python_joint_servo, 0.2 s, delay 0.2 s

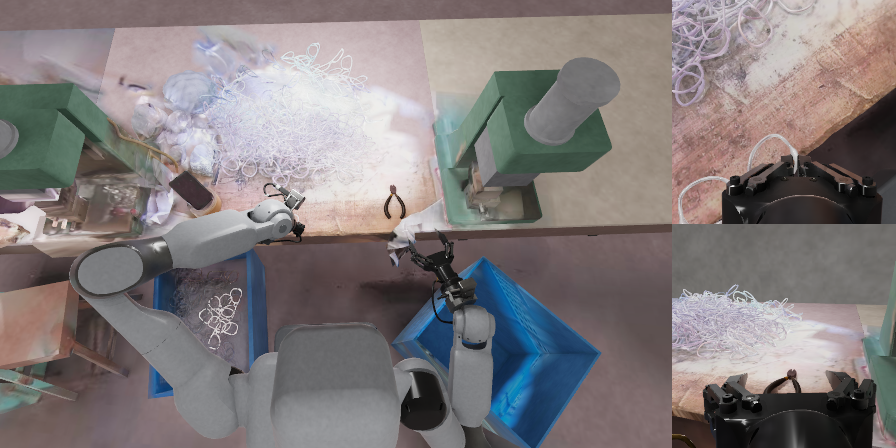R joints -98 65 71 136 38 -34 -27, 415 -310 144, 92 29 -25, 29 -96 -2, 88. L joints -68 -59 102 -110 -145 40 -30, 480 75 80, 29 -12 -95, -59 -80 -9, 4. Camera 79 -38 1154, 35 -1 -94, -3 -100 0
right.servo_j([-1.711, 1.127, 1.246, 2.369, 0.655, -0.597, -0.464])
right.gripper.move(0.088)
left.servo_j([-1.196, -1.036, 1.784, -1.925, -2.524, 0.692, -0.528])
left.gripper.move(0.004)

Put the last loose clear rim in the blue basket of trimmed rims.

left.servo_j([-1.316, -1.014, 1.920, -2.050, -2.444, 0.721, -0.426])
left.gripper.move(0.000)
